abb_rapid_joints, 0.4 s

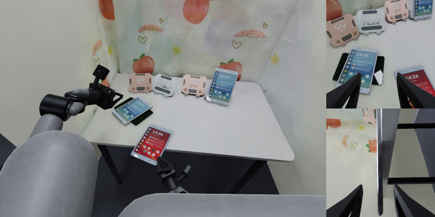R joints 15 14 -51 -73 98 -23 -40, 405 86 6, 90 44 0, -1 1 -100, 40. L joints 10 41 19 -126 24 43 -42, 565 261 257, 70 -51 -49, -59 -81 0, 47. Torso joints 680. Base. Camera 66 65 675, 71 1 -71, 1 -100 0
T_ROB_R: MoveAbsJ [15.2,14.4,-51.5,-73.0,98.3,-23.3,-39.8], vmax, fine, tool0;
T_ROB_R: g_MoveTo 39.7;
T_ROB_L: MoveAbsJ [9.6,41.4,18.8,-126.4,23.6,42.6,-41.9], vmax, fine, tool0;
T_ROB_L: g_MoveTo 46.7;
Set_torso [680.0];
Set_base [0.0,0.0,0.0];

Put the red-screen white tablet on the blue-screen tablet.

T_ROB_R: MoveAbsJ [13.8,11.5,-50.6,-69.7,98.0,-22.3,-39.4], vmax, fine, tool0;
T_ROB_R: g_MoveTo 39.4;
T_ROB_L: g_MoveTo 46.5;
